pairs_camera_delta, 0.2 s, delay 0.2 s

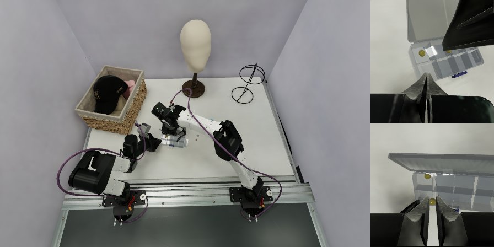R -93 54 1000, -12 18 98, 96 26 7, 10. L -141 94 1006, 59 -46 66, 79 20 -57, 0. Camera 945, 0 -53 -85

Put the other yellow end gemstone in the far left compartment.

R: position x=-28 y=-11 z=+5 rotation rx=+4.7 ry=+0.5 rz=+6.4 grip=-10 | L: position x=-6 y=+12 z=+10 rotation rx=-3.5 ry=-1.7 rz=-0.2
